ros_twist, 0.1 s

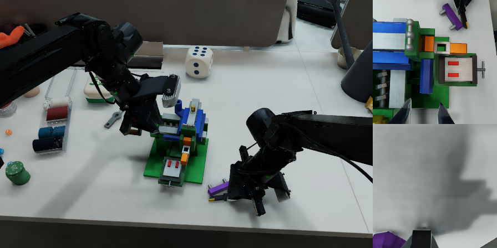R 306 -117 14, -8 42 -90, -99 -15 2, 14. L 386 59 154, -5 -51 -86, -100 9 1, 26. Camera -32 -36 616, 68 5 -73, 7 -100 0

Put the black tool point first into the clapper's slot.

right_twist: {linear: {x: -0.004, y: 0.003, z: 0.000}, angular: {x: 0.02, y: 0.05, z: -0.01}}
right_gripper: {position: 0.000}
left_twist: {linear: {x: 0.000, y: 0.000, z: 0.000}, angular: {x: 0.00, y: 0.00, z: 0.00}}
left_gripper: {position: 0.027}
